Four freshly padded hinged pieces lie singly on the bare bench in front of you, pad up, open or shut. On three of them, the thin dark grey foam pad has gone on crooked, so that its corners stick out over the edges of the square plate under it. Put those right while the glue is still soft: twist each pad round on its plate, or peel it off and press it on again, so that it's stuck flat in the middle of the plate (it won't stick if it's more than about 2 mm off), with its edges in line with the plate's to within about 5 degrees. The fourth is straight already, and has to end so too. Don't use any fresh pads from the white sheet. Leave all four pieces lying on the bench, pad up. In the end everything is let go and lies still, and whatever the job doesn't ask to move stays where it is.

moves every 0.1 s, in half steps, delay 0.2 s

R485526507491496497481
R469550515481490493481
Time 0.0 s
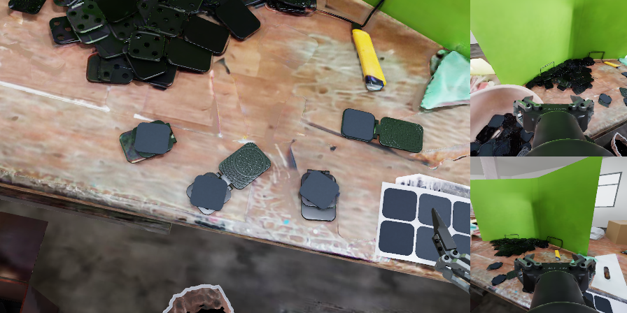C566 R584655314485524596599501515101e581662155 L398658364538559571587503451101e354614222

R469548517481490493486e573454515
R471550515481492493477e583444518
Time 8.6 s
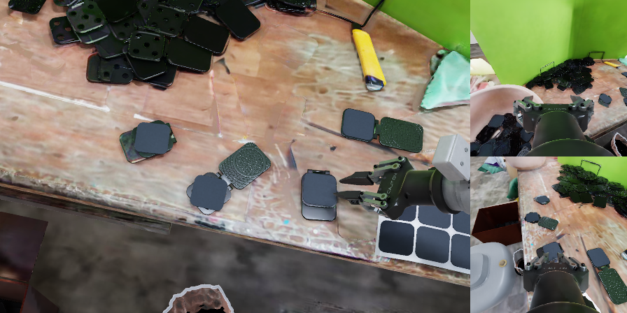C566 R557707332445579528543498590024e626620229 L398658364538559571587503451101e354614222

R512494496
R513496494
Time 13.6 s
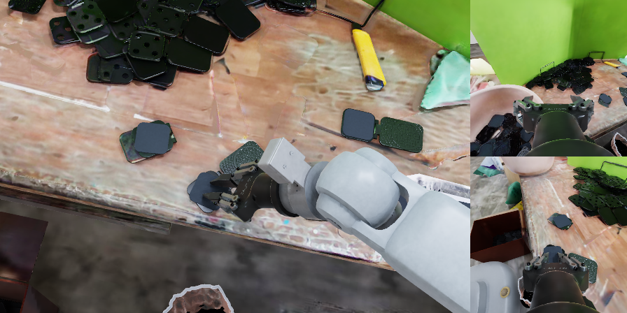C566 R506716333446579531549499587024e613632252 L398658364538559571587503451101e354614222

R496506488497534501500
R494504487497532501500e496510499
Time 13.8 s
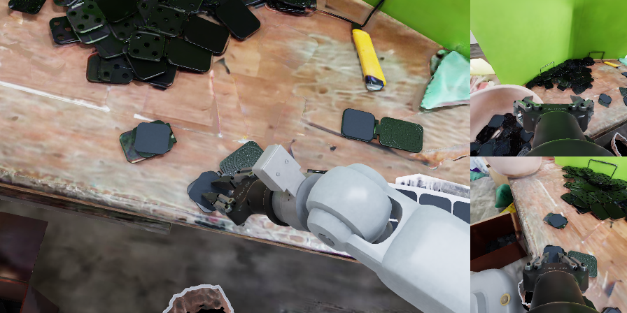C566 R506716333451579538560499580024e614634250 L398658364538559571587503451101e354614222

R493506489497532501500e493504508
R495506490498528499500
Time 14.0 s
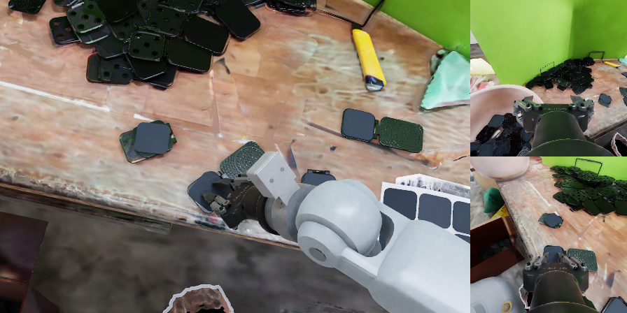C566 R506716333456579544570499572024e613637249 L398658364538559571587503451101e354614222

R496506492498524499500
R493492495499512502500e497490514
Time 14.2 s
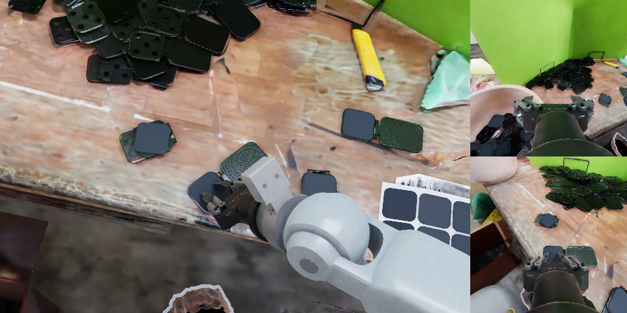C566 R506716333462579548578499563024e613637249 L398658364538559571587503451101e354614222

R489476500503502503500e504468518
R510462489
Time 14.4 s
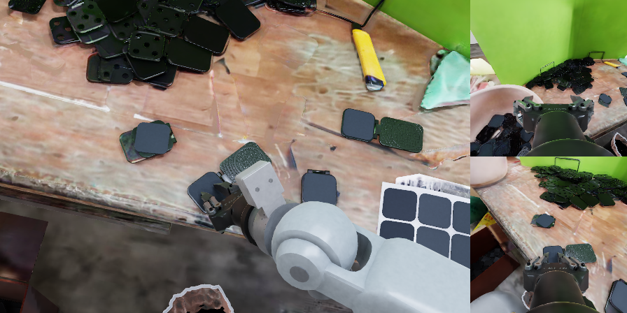C566 R506715333465579551582499557024e612639250 L398658364538559571587503451101e354614222

R526458469498500499500
R525472466e524454485
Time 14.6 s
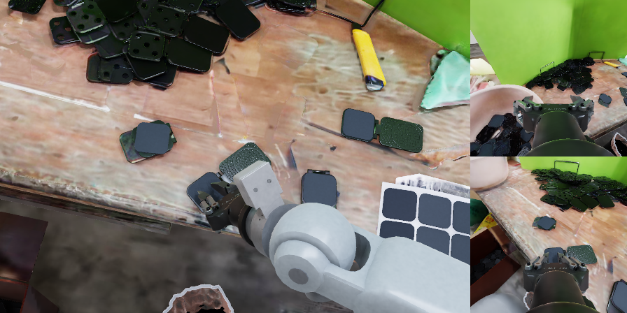C566 R505713333465578552582499557024e613635251 L398658364538559571587503451101e354614222

R514480479e516456497
R513494481
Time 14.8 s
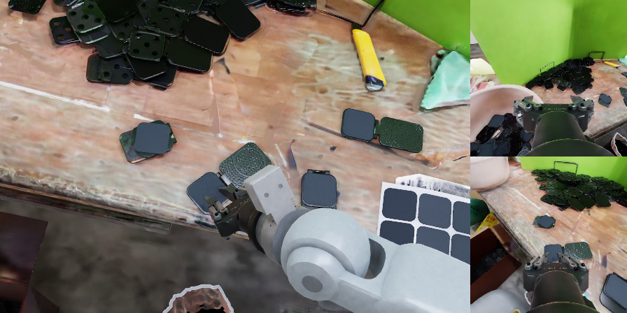C566 R508710330465579551582500557024e615633249 L398658364538559571587503451101e354614222

R510496484
R507496486499500497500e505472504
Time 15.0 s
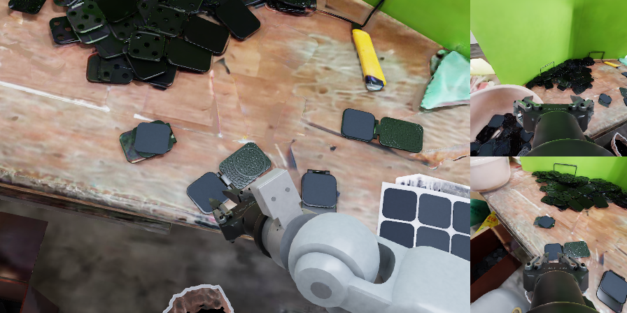C566 R509708328465578551582500557024e617628249 L398658364538559571587503451101e354614222

R507496486e506466508
R508494488
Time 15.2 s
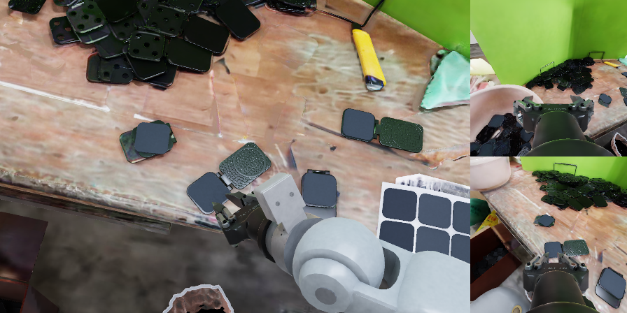C566 R511707326465579551582500557024e618626248 L398658364538559571587503451101e354614222

R510496489
R505500493
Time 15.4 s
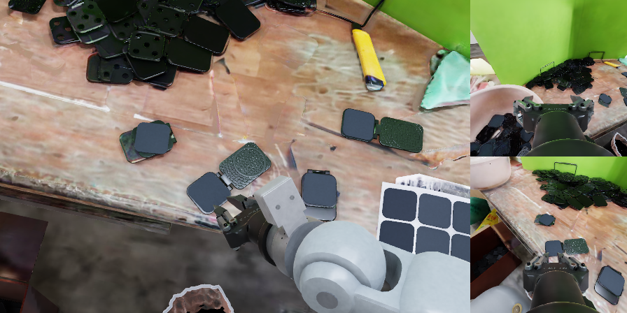C566 R511707325466579551582499557024e618623248 L398658364538559571587503451101e354614222

Re501486504
Re500486506
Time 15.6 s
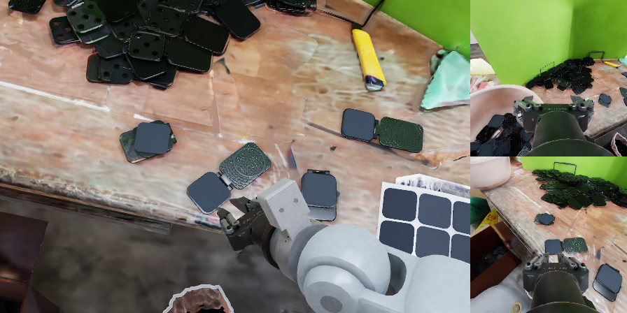C566 R512706324466579551582499557024e619622248 L398658364538559571587503451101e354614222

hold
hold
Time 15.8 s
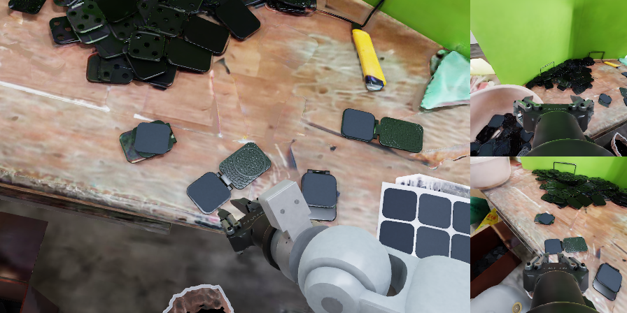C566 R512707324466579551582499557024e619621248 L398658364538559571587503451101e354614222

hold
hold
